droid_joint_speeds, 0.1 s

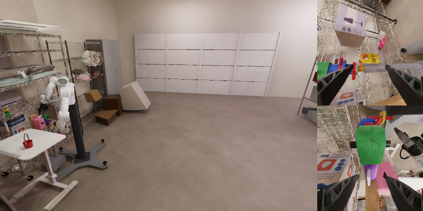R joints 24 -49 -53 -111 -82 -18 -2, 402 -47 76, 22 49 -85, -86 51 8, 65. L joints 81 -52 -15 -77 60 -10 25, 257 -18 -136, 38 -86 -35, -29 25 -92, 87. Camera -412 2536 1026, -32 -88 -35, -94 35 0

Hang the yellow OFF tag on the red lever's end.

done
